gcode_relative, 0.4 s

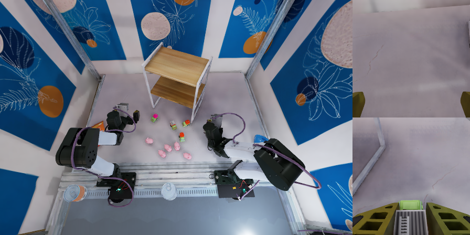R 298 -230 82, 89 -19 -42, -21 -98 1, 25. L 384 283 87, 92 -10 -37, -12 -99 -2, 93. Camera -110 -12 850, 50 0 -87, -2 -100 -1

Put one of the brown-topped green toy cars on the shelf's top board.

T1 G91 G1 X-28.5 Y41.3 Z96.3 A0.3 B-3.0 C2.3 S6.7
